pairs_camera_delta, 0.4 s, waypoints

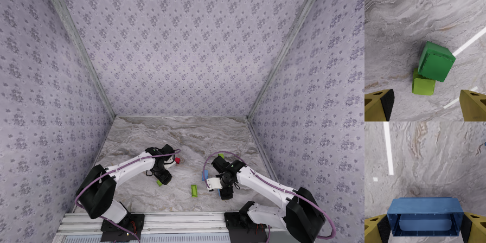R 217 374 785, -4 69 72, -8 -72 69, 63. L -116 313 808, 3 66 75, 75 48 -45, 63. Camera 875, 3 -68 -73

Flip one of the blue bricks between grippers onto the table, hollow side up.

R: position x=+6 y=+19 z=+15 rotation rx=-0.9 ry=+2.8 rz=+0.1 grip=-11 | L: position x=-12 y=+8 z=-5 rotation rx=-2.4 ry=-2.7 rz=+1.8 grip=+1
